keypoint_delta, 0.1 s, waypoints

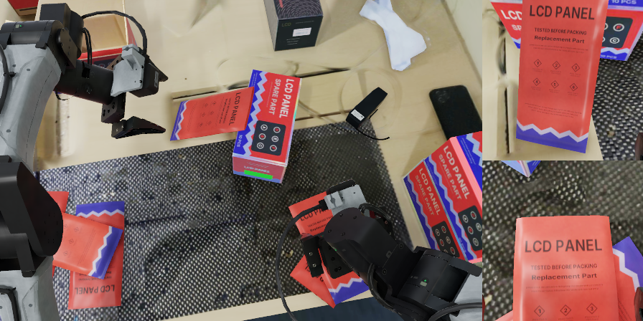R 155 680 151, -21 82 53, 93 -1 37, 98. L -147 625 365, 77 64 7, 1 10 -99, 98. Camera 747, 0 93 38, 100 0 0

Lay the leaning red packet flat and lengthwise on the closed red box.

R503513502499502493497502499 L535537524489505489515491487
